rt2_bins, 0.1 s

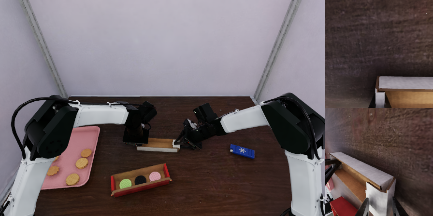R 355 -74 29, 13 71 -70, 1 -70 -71, 29. L 368 105 18, 28 1 -96, -7 -100 -3, 8. Camera -161 -2 665, 77 0 -64, 0 -100 0

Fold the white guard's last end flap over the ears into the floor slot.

0 128 128 128 126 128 128 195 128 128 128 128 128 128 255
